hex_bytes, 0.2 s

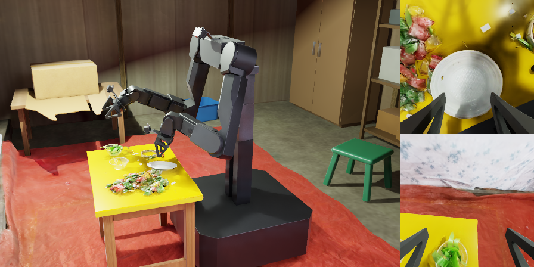R -469 585 1907, -82 53 -24, -35 -13 93, 99. L -183 721 1717, -29 96 2, 16 3 99, 58. Base. Camera 807, 0 34 94, 100 0 0

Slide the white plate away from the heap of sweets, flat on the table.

8008008008008008000197D684A8527C97D6804675800800800
